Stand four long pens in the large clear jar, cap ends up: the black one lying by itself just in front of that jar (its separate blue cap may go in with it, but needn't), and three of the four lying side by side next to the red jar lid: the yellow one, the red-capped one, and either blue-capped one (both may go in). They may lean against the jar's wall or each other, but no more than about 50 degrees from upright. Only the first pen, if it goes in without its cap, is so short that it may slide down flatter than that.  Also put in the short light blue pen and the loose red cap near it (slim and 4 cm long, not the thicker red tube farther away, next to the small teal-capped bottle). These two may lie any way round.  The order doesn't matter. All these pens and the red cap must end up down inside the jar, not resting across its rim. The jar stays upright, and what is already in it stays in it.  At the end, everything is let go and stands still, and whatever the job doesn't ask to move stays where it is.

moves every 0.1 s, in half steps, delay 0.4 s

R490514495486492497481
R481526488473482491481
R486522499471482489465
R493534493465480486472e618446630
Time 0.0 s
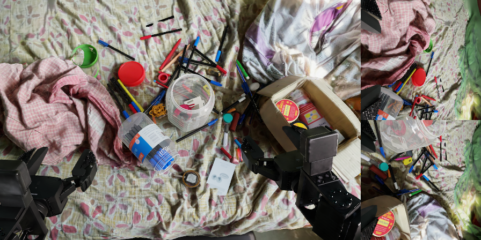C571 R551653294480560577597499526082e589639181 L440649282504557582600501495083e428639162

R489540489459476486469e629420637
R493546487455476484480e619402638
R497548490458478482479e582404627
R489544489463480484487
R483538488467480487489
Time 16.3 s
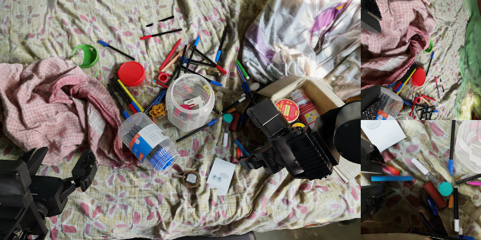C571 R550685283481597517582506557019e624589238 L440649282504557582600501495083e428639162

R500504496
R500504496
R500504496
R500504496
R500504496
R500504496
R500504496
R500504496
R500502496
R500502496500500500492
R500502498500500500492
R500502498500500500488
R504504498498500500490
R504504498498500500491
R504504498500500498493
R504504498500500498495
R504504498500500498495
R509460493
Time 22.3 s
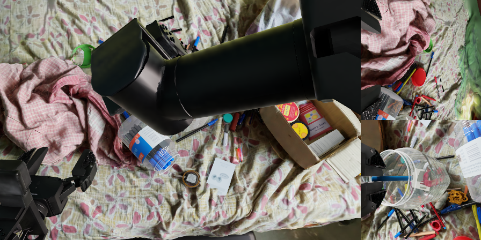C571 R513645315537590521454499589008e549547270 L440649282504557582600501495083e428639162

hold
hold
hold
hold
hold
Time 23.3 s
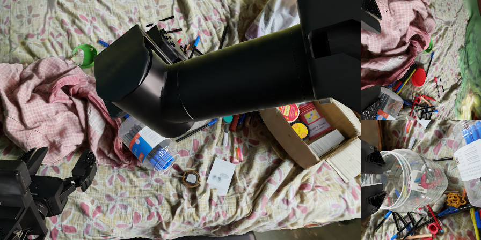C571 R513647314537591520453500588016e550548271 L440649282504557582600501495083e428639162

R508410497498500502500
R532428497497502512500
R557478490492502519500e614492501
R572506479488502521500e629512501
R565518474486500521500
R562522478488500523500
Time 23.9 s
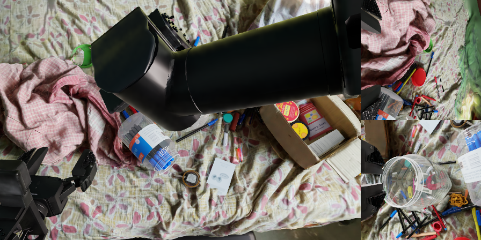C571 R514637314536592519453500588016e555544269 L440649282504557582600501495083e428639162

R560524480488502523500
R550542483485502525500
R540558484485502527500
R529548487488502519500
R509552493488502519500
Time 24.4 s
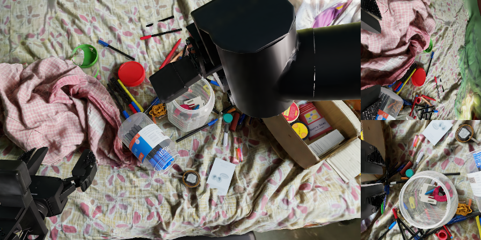C571 R531639310517598510455499589016e583545267 L440649282504557582600501495083e428639162

R494564499488502523500
R498568498488504521500
R490564501488504519500
R481566504488504521500
R481568504490504519500e504562502
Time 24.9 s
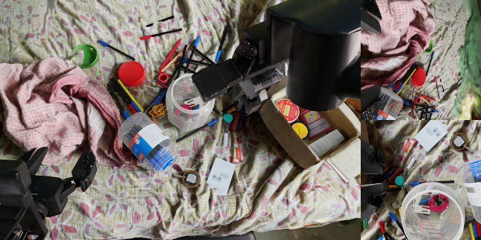C571 R537651308497600499455500589016e600555263 L440649282504557582600501495083e428639162

R490548503493502511500e504546500
R488538501493502511500
R487532505495502512500
R490534501495502510500
R490528501495502508500
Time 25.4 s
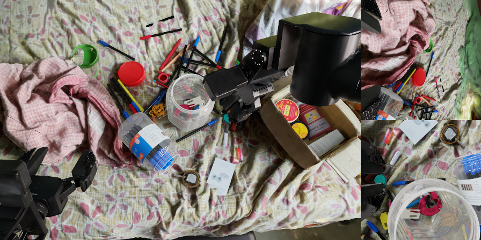C571 R534667308480597489457501590016e603567263 L440649282504557582600501495083e428639162

R492522503497502506500
R494518503497500506500
R494514501
R494512501498500504500
R492510501
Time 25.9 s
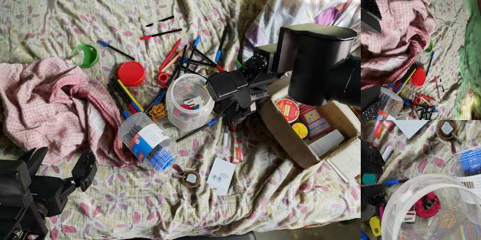C571 R531675308472595485458502591016e603574263 L440649282504557582600501495083e428639162

R494512503498502504500
R494510501
R498506502
hold
hold
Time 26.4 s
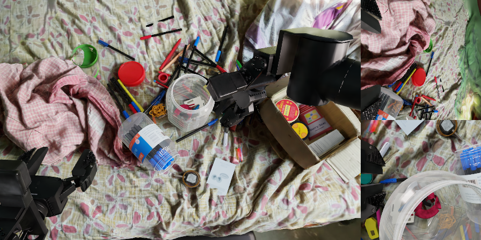C571 R530678308469594484458502591016e602577264 L440649282504557582600501495083e428639162

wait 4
R498514502
R496526502502498502500
R498530500
R502524500
R500520500
R500518498
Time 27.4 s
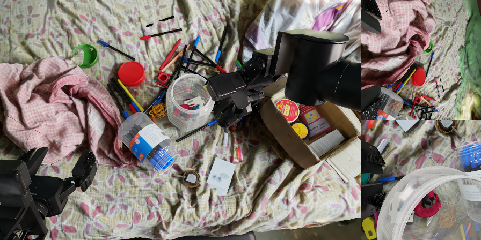C571 R529681309467593484458501591016e601579264 L440649282504557582600501495083e428639162

R500516498
R502510498
R502510498
R500514498
R500516496
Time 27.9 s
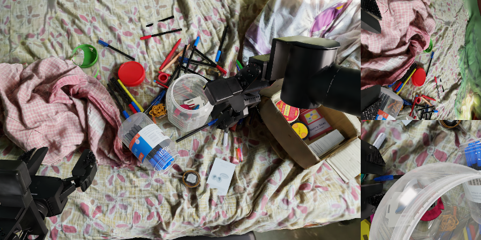C571 R528686309467593484458501591016e599581265 L440649282504557582600501495083e428639162

R502510498
R504504498
R502502500
hold
hold
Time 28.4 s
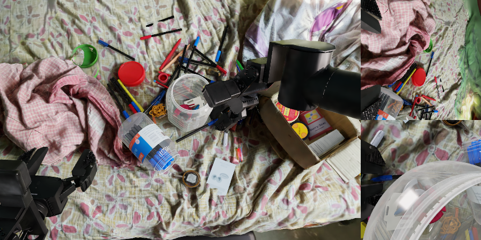C571 R527688309467593484458501591016e598583265 L440649282504557582600501495083e428639162

R502502498
R502502498
hold
hold
hold
hold
hold
R500502498
R500504498
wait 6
R500502500500500500493
R500502500500500500493
R500502500500500500489
R502500500500500500491
R502500500500500500493
R502500500500502498494
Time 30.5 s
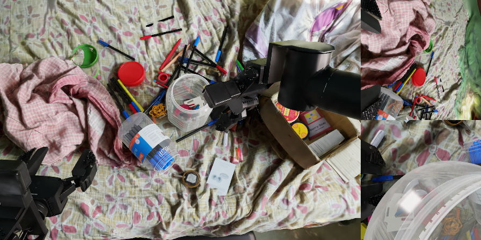C571 R528689309467593484458501591014e598583265 L440649282504557582600501495083e428639162

R502500500500502498495
R502500500500500500495
R510480497500488500493
R517460492500478500493
R525442494500474500493
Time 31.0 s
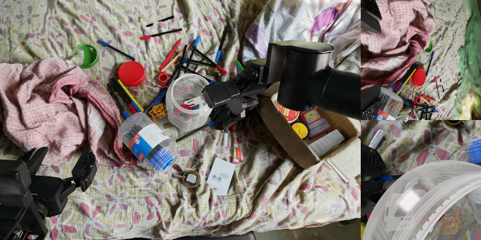C571 R528689309467593484458501591007e598583265 L440649282504557582600501495083e428639162

R527434493500470500493
R518458498502482500493
R506482505
hold
R502496502
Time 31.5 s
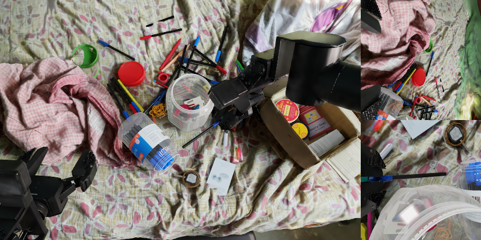C571 R531681306471593478444502583007e600580264 L440649282504557582600501495083e428639162

R502496502
R502496502
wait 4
R510452497505500492493
R522406496512500483493
R522378498518498482493
R523380492518498482493
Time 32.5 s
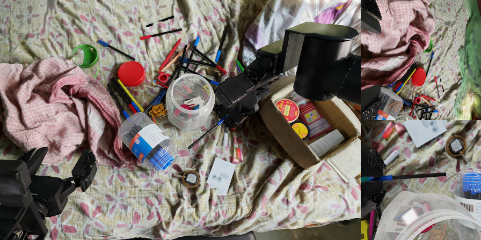C571 R533678306471593478440501580007e602576263 L440649282504557582600501495083e428639162

R525382494516498481493
R522380496516498481493e520456476
R515380510520498478493e505460486
R502380520520498478493
R477396548520498478493
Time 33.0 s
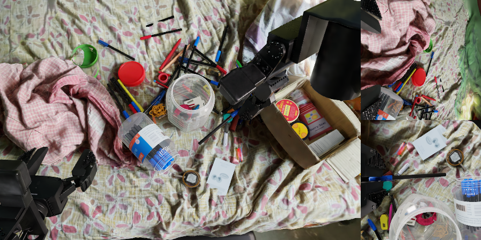C571 R539654305486598488440501580007e608563259 L440649282504557582600501495083e428639162

R461412572522498476493
R454442574518498482493
R457464566513500487493
R462476563509502487493
R474484544507502491493
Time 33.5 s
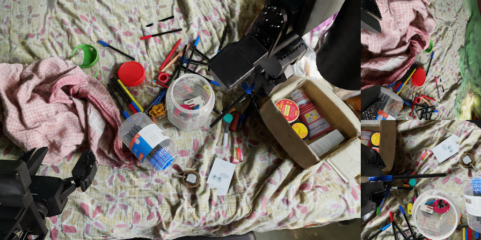C571 R540627311507600504439501579007e604551259 L440649282504557582600501495083e428639162

R467510529512500485493
R454530522518500476493
R457530508512498481493
R475538491512500485493
R478550482516502483493
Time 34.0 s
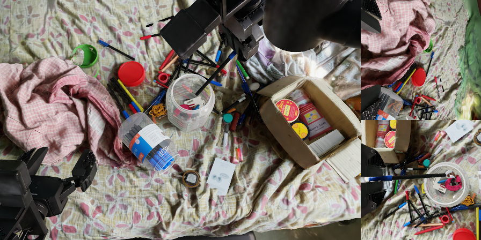C571 R531619325519597515439500579007e586545266 L440649282504557582600501495083e428639162

R465566464514496479494
R480544478507498487493
R482540480507498487494
R481538484511500487494
R478544478509498487494
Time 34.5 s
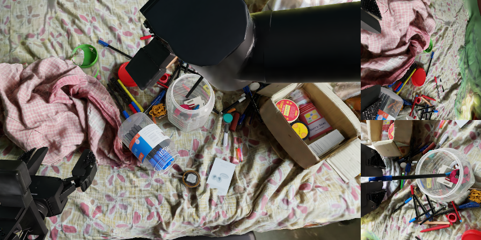C571 R522628325534590528439499579007e570546270 L440649282504557582600501495083e428639162

R485534484507500489494
R487528487505500490494
R493516493503500494494
R494512495502500496494
R494512495504500496494
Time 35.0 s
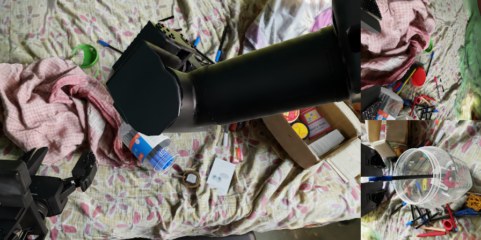C571 R517638320544583535438500579007e557550272 L440649282504557582600501495083e428639162

R493514493505500494494
R495514493e488522503
R494512495502500496494e492522503
R495514493
R492512495502500496494
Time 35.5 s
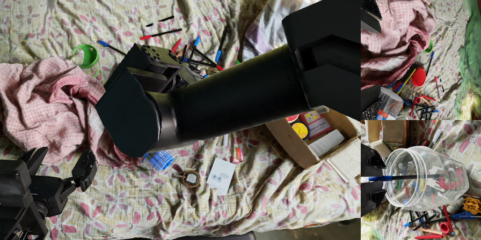C571 R515642318548579538438500579007e550553272 L440649282504557582600501495083e428639162

R496508498
R498504498502500498514
R500500500502500500511
R498502500500500500508
hold
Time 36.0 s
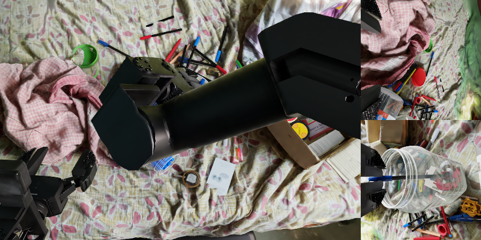C571 R514644317550577539438500578007e547556272 L440649282504557582600501495083e428639162

hold
hold
hold
hold
hold
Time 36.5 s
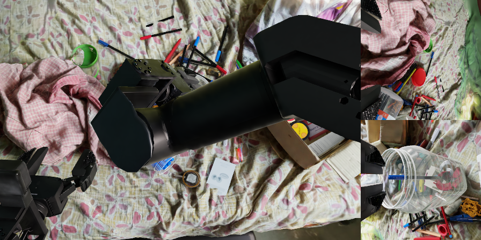C571 R514644317551576540438500579016e547556272 L440649282504557582600501495083e428639163

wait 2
R504470498500500504500 L505502507497510506500
R508440497497502506500 L509502513495520512500
R508426501497502508500 L510500517495524512500
R522452496490504517500 L512500521492528515492e410474557
R541474490485506527500 L514502523490532519492e395458568
R549488489483508532505 L509500527492534519489
R544492486483506532505 L512500525492534519492
R546496486483506532505e614508481 L512502523490536521492
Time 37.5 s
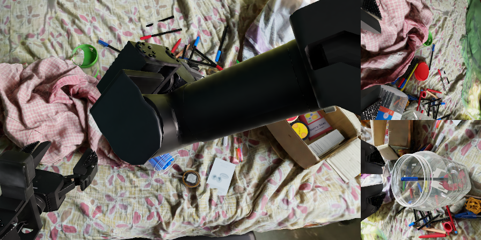C571 R516635316548580537439500579016e554551271 L442649284511560579598507481082e419637170

R546496486483506532500e611512473 L514502525490536521495e410410574
R545492488483508532500 L511500527492534519493e417398570
R545494488483508532500 L510504523492534519494
R547496489483508530500 L510504523492534521492
R547494489483508530500 L510502525490534521494
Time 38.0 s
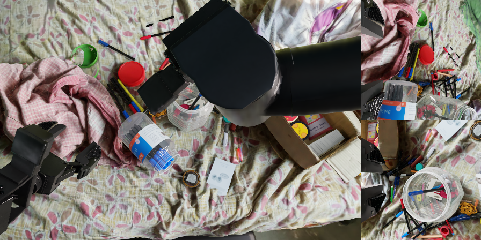C571 R528633313526595520445497584020e582551269 L446650290523570568585519451069e396624187

R547494491483508532506 L511500527492534521492e483432571
R549494493483510532506 L509500529494534521494e490438563
R551494493483510532506 L509502527492536521492
R551494495483510530500 L509500527492534519495
R553496495483510530500 L511500527492534519493
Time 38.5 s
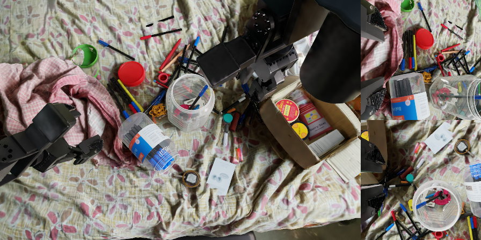C571 R540632309499600502452497587021e607557259 L450651295530579553562526426060e384604204

R553496493483510530500 L512502525492534519495
R536498498490508517500 L511502527492534521492
R516500504497504506500 L511502527492534521494
L513500527492534519492
L510502525492534519494
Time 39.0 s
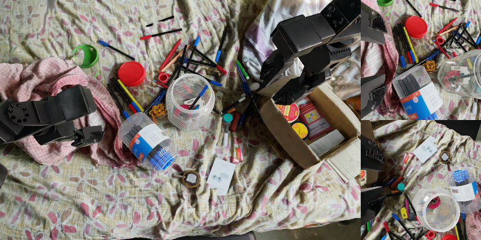C571 R552631306471595487458500591027e621564247 L453652301530588536531527409050e384592219

L510502525492534519492
L512504525492534519494
L511504527492534519492
L511504527492534519495
L511508527492534519493
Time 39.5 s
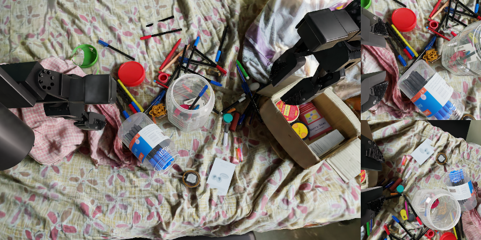C571 R555631306465593485460500592027e623565244 L456653307523595520496521402040e390586231

L511512527492536519495
L514518525492536519493
L514522525494534518495
L516542526496536516495
L514556523499534514500
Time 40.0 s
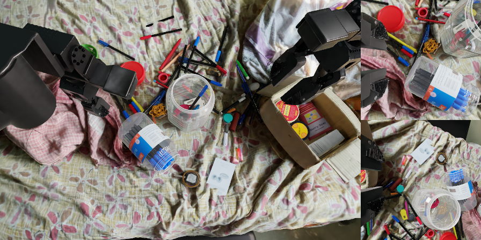C571 R555631307465593485461500592027e623565244 L460654313511599507463511408031e399582243

L509544513499522510500
L508540505500514504500
L507538509502512502500
L506542505500512502500
L506534503500510502500
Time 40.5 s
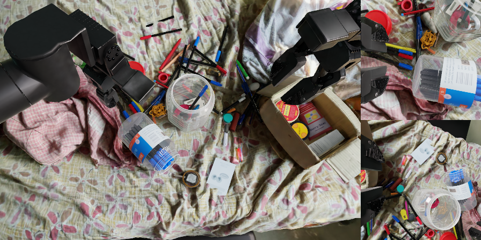C571 R555631307465593485461500592027e623566244 L464663318499600502436501423024e411582251

L504526502500506502500
L504522502500506502500
L504518502
L502516502502504500500
L504514500
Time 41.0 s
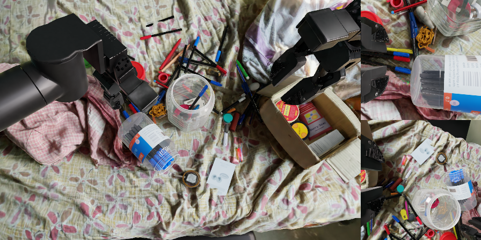C571 R555631307465593485461500592027e623566244 L465671320497600503429500430024e415585253

L502516500500504502500
L502516500
L502510500500504500500
L500506500
hold
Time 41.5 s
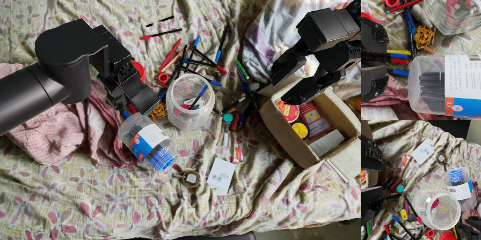C571 R555631307465593485461500592027e623566244 L466674321497600504426500432024e417586254

hold
hold
hold
hold
hold
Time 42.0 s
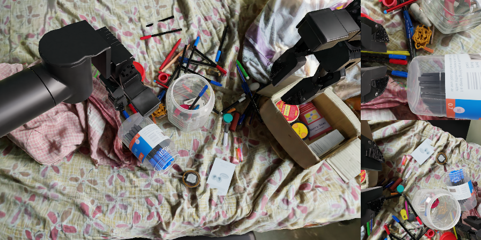C571 R555631307465593485461500592027e623566244 L467676321497600504425500434024e418587254

hold
L508516501503506492500
L516530504503510486500
L510534501501510486500
L508524501501506490500
L504518500501504494500
L502516502
L502514502
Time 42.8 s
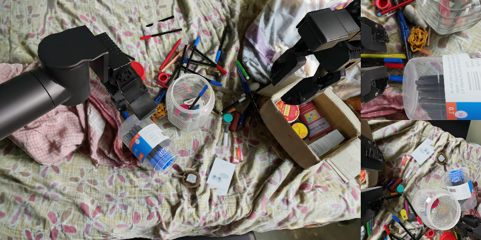C571 R555631307465593485461500592027e623566244 L469680321503600505422506438024e418588254

L506512501500502498500
L504512500
L500512500
L502514498
L502510500
